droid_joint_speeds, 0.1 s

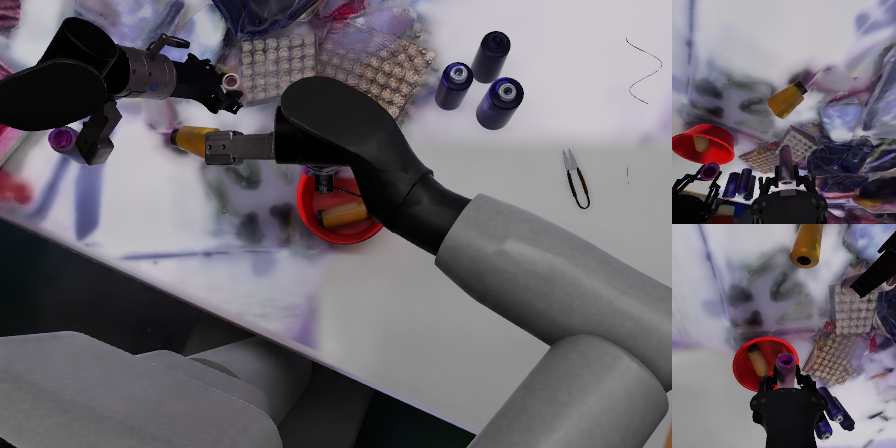R joints 76 24 -99 -97 10 53 53, 383 -15 112, 13 10 -99, 93 32 16, 31. L joints -43 54 60 -110 91 -57 -30, 435 165 135, 40 -25 -88, 54 84 0, 27. Camera 215 -142 856, 12 11 -99, 37 -93 -5

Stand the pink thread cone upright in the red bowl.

[-0.60, 0.60, 0.72, -0.24, 0.43, -0.34, -0.59, 0.75, 0.00, 0.00, 0.00, 0.00, 0.00, 0.00, 0.00, 0.84]
